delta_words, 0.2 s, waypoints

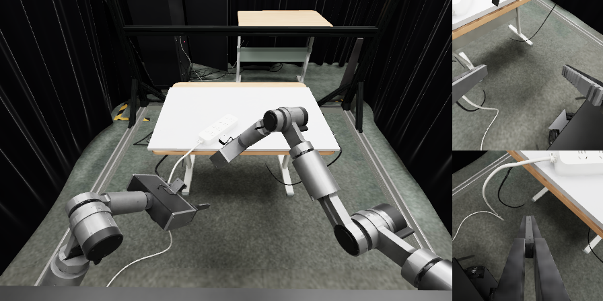R -26 550 510, -42 82 39, 69 1 73, 0. L -96 542 351, 48 71 52, 74 0 -67, 92. Base. Head 0 45. Camera 626, 0 71 71, 100 1 0

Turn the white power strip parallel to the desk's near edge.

R right 0 tipaway 0 L right 0 tipaway 0 B510499501 E500500
